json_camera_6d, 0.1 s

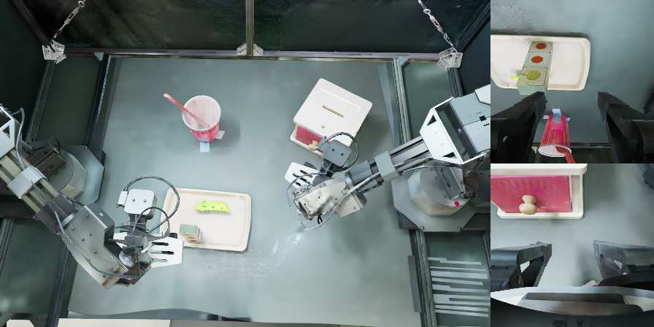R 192 30 938, 34 -24 91, 85 48 -19, 45. L -185 158 799, 5 -4 100, -100 -5 5, 50. Camera 955, -1 -38 -92
{"right": {"position": [0.192, 0.030, 0.938], "rotation": [0.391, -0.840, -0.376, 0.854, 0.484, -0.194], "gripper": 0.045}, "left": {"position": [-0.185, 0.158, 0.799], "rotation": [-0.049, 0.998, 0.046, -0.997, -0.052, 0.050], "gripper": 0.050}}

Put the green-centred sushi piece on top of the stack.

{"done": true}
